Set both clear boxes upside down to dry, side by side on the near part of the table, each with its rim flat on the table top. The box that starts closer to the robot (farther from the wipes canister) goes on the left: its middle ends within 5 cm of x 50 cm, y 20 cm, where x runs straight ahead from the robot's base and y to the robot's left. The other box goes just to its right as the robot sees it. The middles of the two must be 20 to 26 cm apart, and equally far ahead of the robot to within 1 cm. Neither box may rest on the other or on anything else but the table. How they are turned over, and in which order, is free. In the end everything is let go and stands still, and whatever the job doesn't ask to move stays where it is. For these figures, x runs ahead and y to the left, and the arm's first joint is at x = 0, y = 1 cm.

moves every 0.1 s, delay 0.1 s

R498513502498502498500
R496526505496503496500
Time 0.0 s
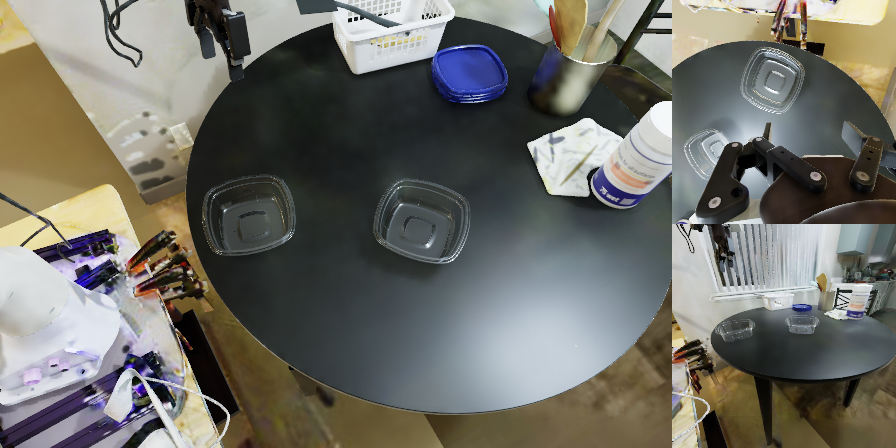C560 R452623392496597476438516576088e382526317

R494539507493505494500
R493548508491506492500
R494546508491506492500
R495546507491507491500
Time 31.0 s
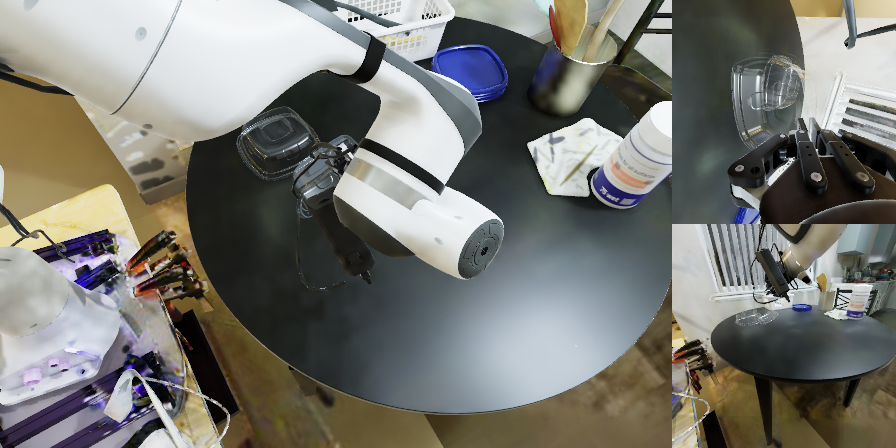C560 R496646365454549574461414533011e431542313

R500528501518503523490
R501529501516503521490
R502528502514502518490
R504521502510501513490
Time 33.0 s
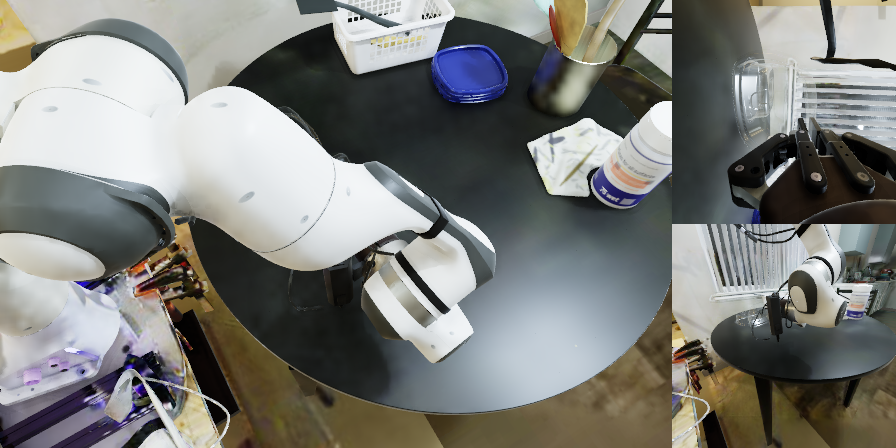C560 R494661365449508585494400506011e453565307

hold
hold
hold
hold
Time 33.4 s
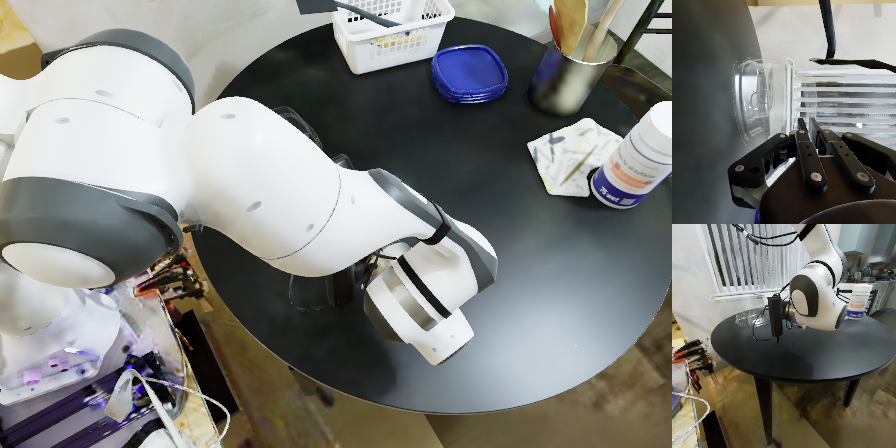C560 R495662365449506586497400505011e454567306

hold
hold
hold
R501500497499500499514
R503500493498500499507
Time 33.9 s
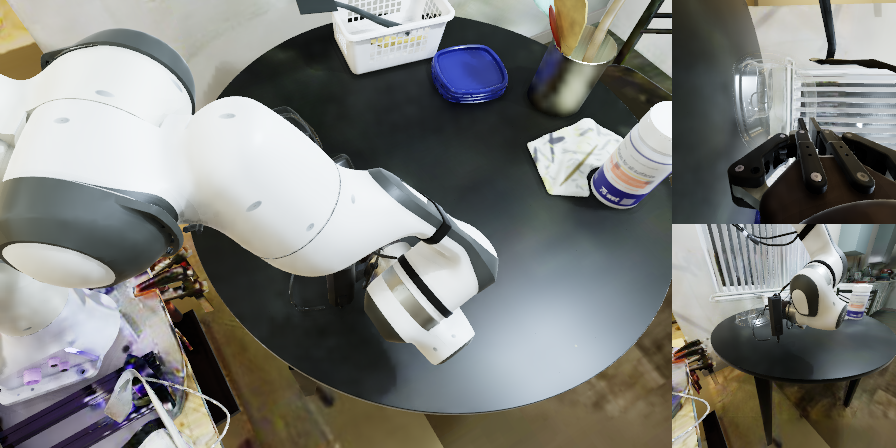C560 R495662365449506586497400505011e454567306

R505503489496500498523
R507506485494500497514
R507513483490500494530
R506519483487499492521
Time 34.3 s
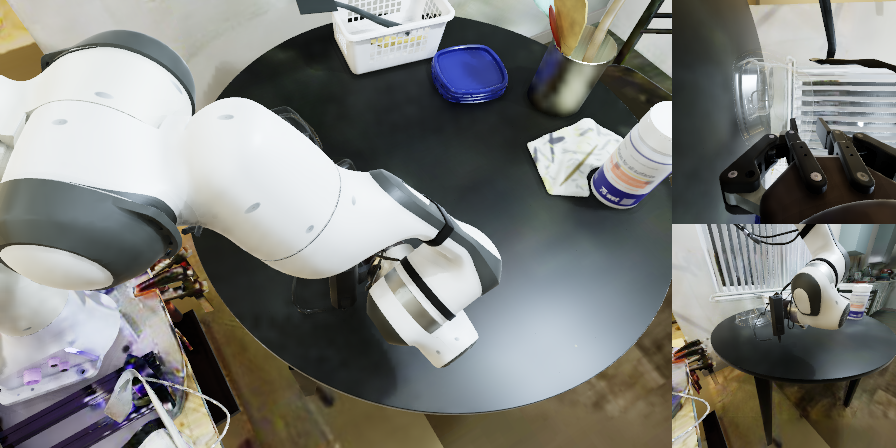C560 R497662364449508586496400507033e454567306

R503525486483499490533
R501528490481498489528
R497532495480498488532
R493533498480498488523
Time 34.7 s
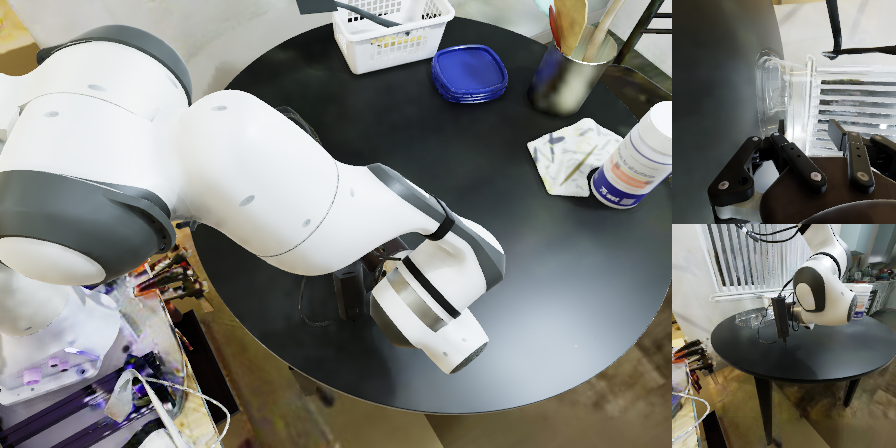C560 R500667360451520585490402517058e453566306

R491533498481498489520
R490533495482498489512
R491529493484498491505
R491525491487499492500
